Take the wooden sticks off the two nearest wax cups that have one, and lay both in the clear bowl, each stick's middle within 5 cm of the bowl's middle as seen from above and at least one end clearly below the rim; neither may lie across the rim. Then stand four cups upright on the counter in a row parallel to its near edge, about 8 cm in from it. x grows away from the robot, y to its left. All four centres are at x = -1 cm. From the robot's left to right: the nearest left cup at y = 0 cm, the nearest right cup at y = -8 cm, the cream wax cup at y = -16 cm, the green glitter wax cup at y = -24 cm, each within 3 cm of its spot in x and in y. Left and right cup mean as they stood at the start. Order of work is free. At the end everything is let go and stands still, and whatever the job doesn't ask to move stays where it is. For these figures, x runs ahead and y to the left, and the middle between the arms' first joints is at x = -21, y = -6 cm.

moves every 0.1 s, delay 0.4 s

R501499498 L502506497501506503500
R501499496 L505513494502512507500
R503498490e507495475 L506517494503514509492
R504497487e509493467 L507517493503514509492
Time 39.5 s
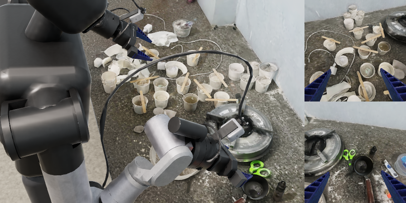C544 R562707408572560535545499411104e466701367 L503704530583556503502502400103e385679515

R505497483 L506517493503515509491
R505496482 L506516493503515508495
R506496479e505492477 L506517494503514508494
R506496478e504491476 L507517493502515509500
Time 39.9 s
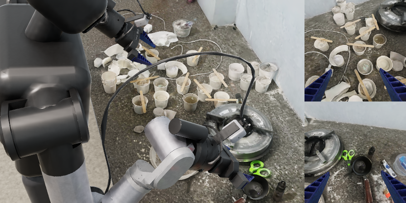C544 R563706405572560536545499411104e468700362 L505710527575565490483505402096e391675524

R506496478 L507516493502515509493
R506496480 L507516494503514509495
R504498488 L504510496502508505500
R503499490 L504508497502507504495
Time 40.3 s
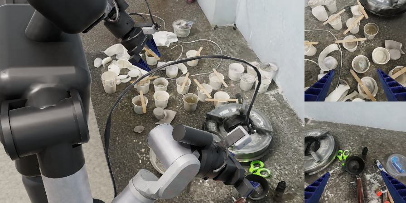C544 R565704399572560536545499411104e470697354 L507716524565573479463506407090e399672532

R503498491 L503510496502509505495
R503498490 L505509496501509505500
R502499494 L503505498501505503500
R501500496 L502504499501504503500
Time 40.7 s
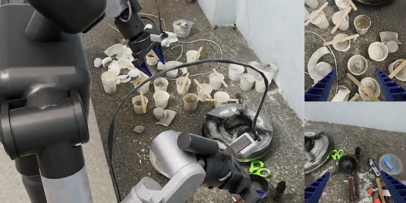C544 R567702393572560536545499411104e470696349 L509722521553580472448505415083e409669538

R501500497 L502505498501505503500
R501500498 L503505498501505503500
R501500498 L502505498501504502500
R501500498 L502504498501504502500
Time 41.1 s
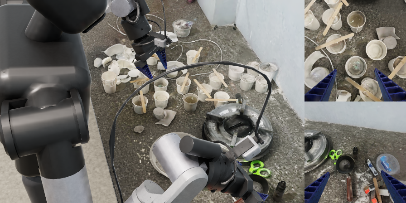C544 R568702390572560535545499411104e471695348 L510725520545583468439503421080e415669540

R501499497 L501505498501504503500
R501499498 L502504498500503502500
R500500498 L501502499
hold
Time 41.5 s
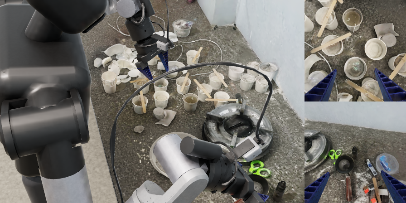C544 R568702390572560535545499411104e471695348 L511727519539586467433501426080e420668540

hold
hold
hold
L501510499
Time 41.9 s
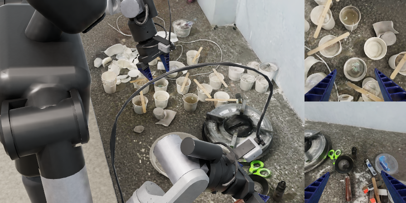C544 R568702389572560535545499411104e471695347 L511728519537587466431500427080e422669540

L502519498
L500521499
L500518500
L499511501500500500462
L498505500500500501462
L499501501500500501475
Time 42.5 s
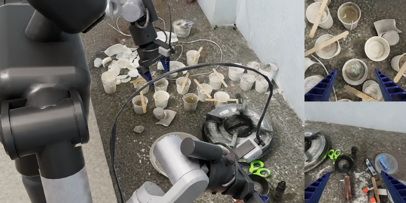C544 R568702389572560535545499411104e471695347 L512732518537586466431500428080e423670539

L500501500500500500487
L500501500500500500487
L500500500501500500487
L499490500
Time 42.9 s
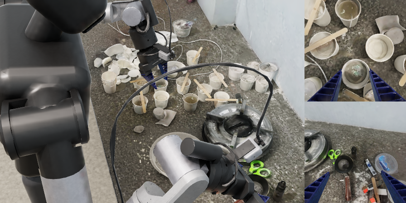C544 R568702389572560535545499411104e471695347 L512736518536587465431500428055e423672538

L499480500
L501468502
L501461502
L502474502
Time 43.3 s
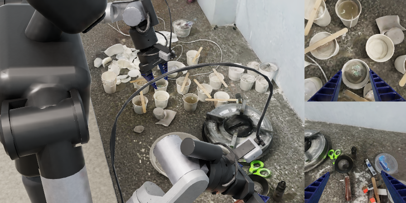C544 R568702389572560535545499411104e471695347 L512736518536587466431500428055e423672539

L502491501
hold
hold
hold
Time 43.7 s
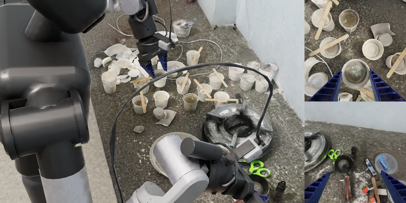C544 R568702389572560535545499411104e471695347 L512723518536587466431501428055e423667541

L499494489500501500490
L498488479500502500490
L498487472500504499490
L498489468500504500490
L498494465500504500490
L498497464500505499490
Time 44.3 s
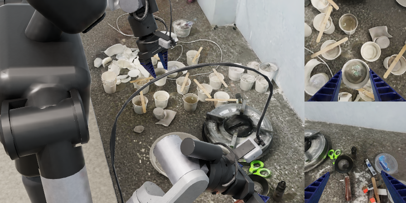C544 R568702389572560535545499411104e471695347 L511721515536587465431500428055e424667541

L497499464500504500490
L497499464500504500490
L497499463500505499490
L497500464500504499490
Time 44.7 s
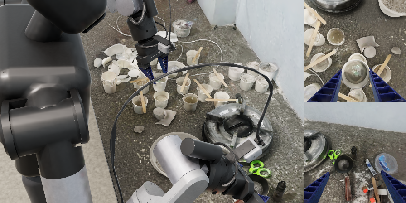C544 R568702389572560535545499411104e471695347 L510718502534587464427500432055e426668541

L498500464500504500490
L498499464500504500490
L498499464500504499490
L497500464500504500490
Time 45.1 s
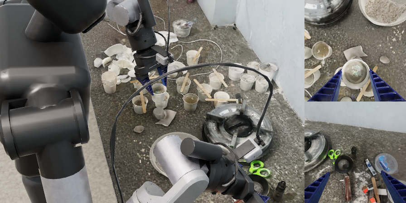C544 R568702389572560535545499411104e471695347 L509718488532587462424500435055e431671538

L496500463500504500490
L497499463500505499490
L497499464500505500490
L498499464500504500490
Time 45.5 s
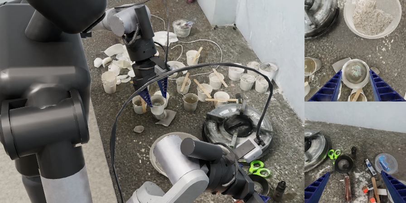C544 R568702389572560535545499411104e471695347 L508718472530587461420500439055e439676533

L498499464500504500490
L496499464499504500490e523500487
L497500464500504499490e523497488
L498500465500504499490
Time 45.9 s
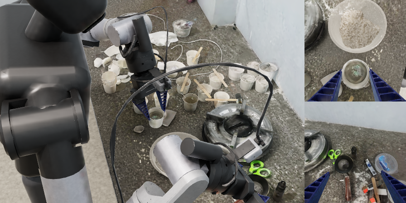C544 R568702389572560535545499411104e471695347 L507718457528587459417500444055e448679527

L497500464500504500490
L497500466500503500490
L497500465500504500490e523496480
L497500465500504500490e524494480
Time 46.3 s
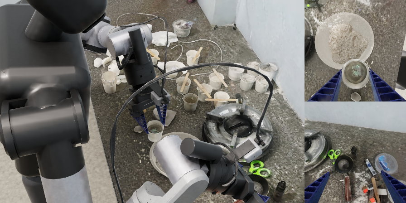C544 R568702389572560535545499411104e471695347 L505718444526587458415500448055e456680521

L498500465500504500490
L497500464500504500490
L498501465501503500490
L497501465500503500490e520490476
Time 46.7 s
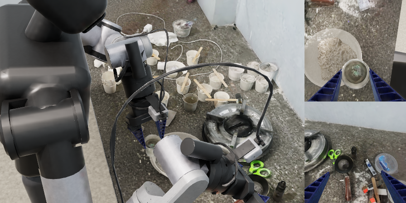C544 R568702389572560535545499411104e471695347 L504718430524587456412500452055e464681512

L497501466500504500490e520487479
L498501467501504500490
L498507467500504500490
L498514469500503500490
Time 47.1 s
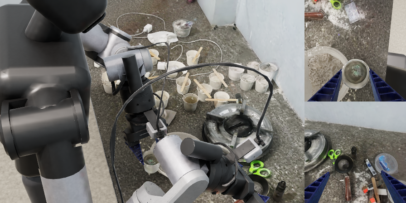C544 R568702389572560535545499411104e471695347 L503717415522587455410500456055e472680501

L499523482500502500490e505496491
L499524492e503496502
L501523501502501500490
L500518499
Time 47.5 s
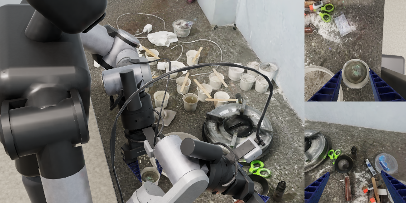C544 R568702389572560535545499411104e471695347 L502719401519587454408500461055e477677492

L501515499
L499512499
L499510500e502497504
L499508500e504494504
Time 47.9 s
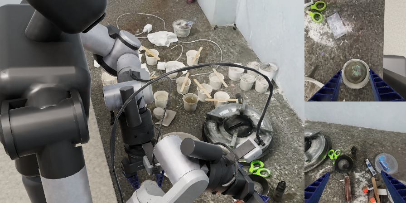C544 R568702389572560535545499411104e471695347 L501728397519587454407501464055e478677490

L502507502
L501506501
L500506501
L500506501
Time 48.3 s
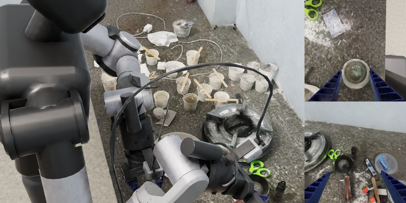C544 R568702389572560535545499411104e471695347 L501732397518587454407500464055e477678490

L500505501e503495503
L501504501e505493503
L502502501500500500517
L501501501500500500517
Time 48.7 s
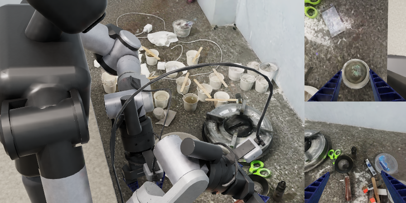C544 R568702389572560535545499411104e471695347 L501735397518587454407500464055e478677491

L500500501500500500513
hold
hold
hold
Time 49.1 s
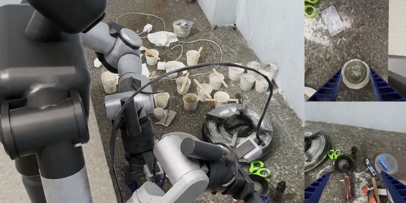C544 R568702389572560535545499411104e471695347 L501736397518587454407500464063e479676492

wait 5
L500488501
L500476501
L501473510501502500500
L500476521502503500500
L500485530502502499495
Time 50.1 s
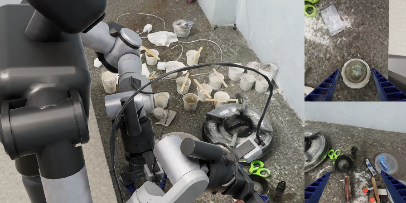C544 R568702389572560535545499411104e471695347 L501735397518587454407500464071e479675492

L498492532501502500495
L497498535502503501493
L498499535502502500500
L497500534501502500494
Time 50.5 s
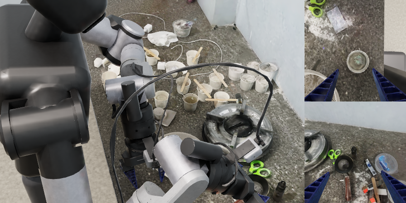C544 R568702389572560535545499411104e471695347 L501725405517588455406501467069e481670498

L496500534501503501495
L497500534502502501493
L497500534502502501495
L496500534501502501494
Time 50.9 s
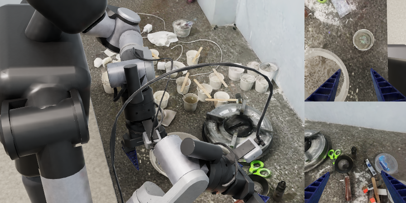C544 R568702389572560535545499411104e471695347 L500725418515589457405501470062e478667509

L498500535501502500500
L497500535502502500493
L497500535502502501495e478495522
L497501534501502501493e477495521
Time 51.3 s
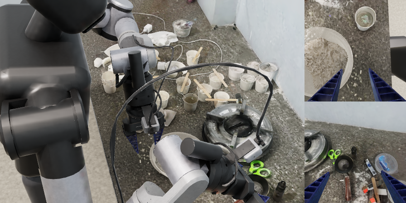C544 R568702389572560535545499411104e471695347 L499725435512591459403501474054e471663522

L497501535501501501500
L497500535502502501494
L498500535502502500500
L498501535502502500493
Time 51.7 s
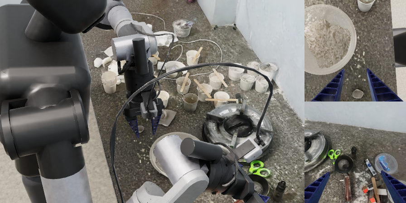C544 R568702389572560535545499411104e471695347 L498725449510592461402501478046e463659532

L497502535502501501495
L499501521
L499502518501500501495
L498502520501502500495e487498506
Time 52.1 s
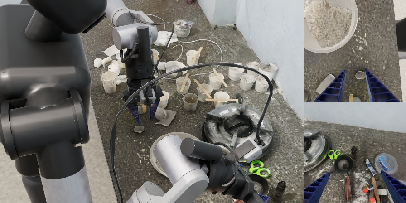C544 R568702389572560535545499411104e471695347 L497724464508593463402501482038e455654539

L499503523e486498506
L499502513
L499504510500500501500
L499505509
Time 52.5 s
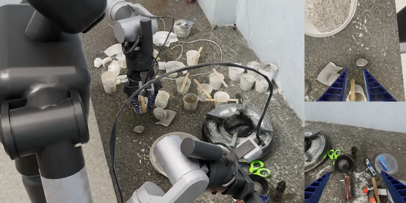C544 R568702389572560535545499411104e471695347 L496725472507593465401501483033e450650543

L499505510501500501500
L499504508
L499504507
L499504506
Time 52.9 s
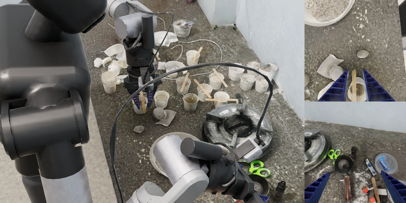C544 R568702389572560535545499411104e471695347 L496726477506594465401501485032e446649545

L499503506500500500500
L499503506
L499503505501500500500
L500502503
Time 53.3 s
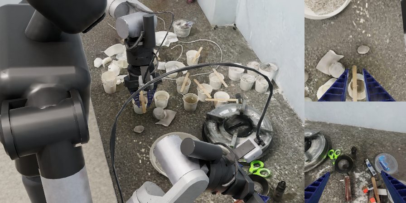C544 R568702389572560535545499411104e471695347 L496727480506594466401500485032e445649545

L500502502
hold
hold
hold
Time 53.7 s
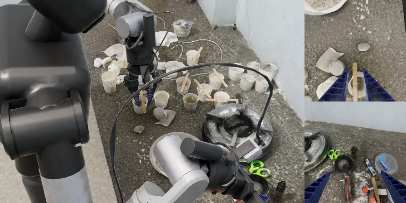C544 R568702389572560535545499411104e471695347 L496728482506594466401501485032e444649545

L499509500500501501500
L499516500
L499517499
L499514499
L500508499499500500468
L500503499499501500468
L500500499500500500482
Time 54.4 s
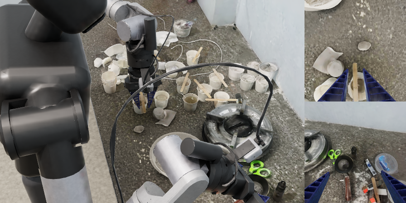C544 R568702389572560535545499411104e471695347 L496733483505594467401500486032e444651545

L499500499500500500492
L499500499500500500492
L500500499500500500492
L500488499
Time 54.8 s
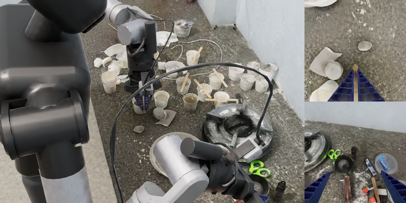C544 R568702389572560535545499411104e471695347 L496734483505594466401500486008e444652545

L500476499
L503481500
L502494500
hold
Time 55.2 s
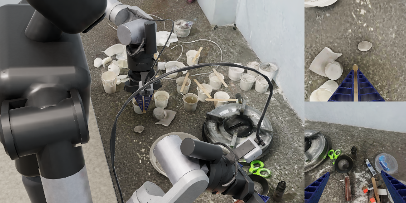C544 R568702389572560535545499411104e471695347 L495733483504594466401499486008e444651545

hold
L506495492500493500492
L513490484500487500492
L518490476500485499492
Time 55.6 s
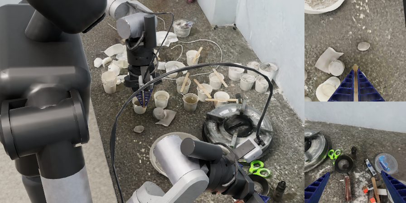C544 R568702389572560535545499411104e471695347 L496729483505594466401500486009e445649545

L520491474500483499492
L520494473499483500492
L520497473499484500492
L520499474500483500492
L520499474500483499492
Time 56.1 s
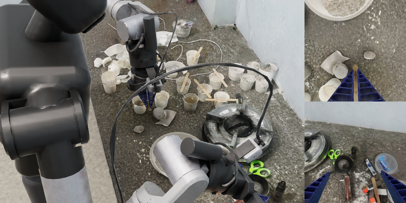C544 R568702389572560535545499411104e471695347 L502725475513594469407500463009e450652542

L520499474500483499492
L520500474500483500492e524519472
L520500474500483500492e524518470
L520499474500482500492
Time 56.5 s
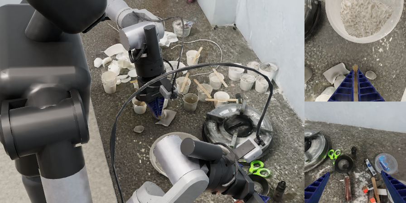C544 R568702389572560535545499411104e471695347 L509725466519594472418500442009e459657535

L521499475500482500492
L520499474500483500492
L520500475500482500492
L520500474500482500492
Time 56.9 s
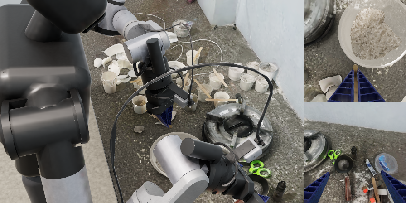C544 R568702389572560535545499411104e471695347 L517725455526594478437500423009e469664524

L520502475500482500492
L520504475500483500492
L512503486501490500492
L508509491501491500492e509493486
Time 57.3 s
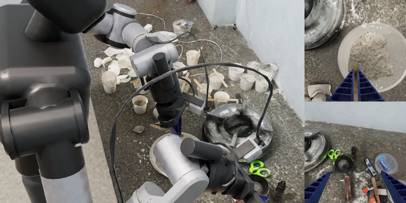C544 R568702389572560535545499411104e471695347 L525725445531594486460500408009e477667511

L508514492500488500492e508494486
L507514490500490500492
L504513495501494500492
L501512498
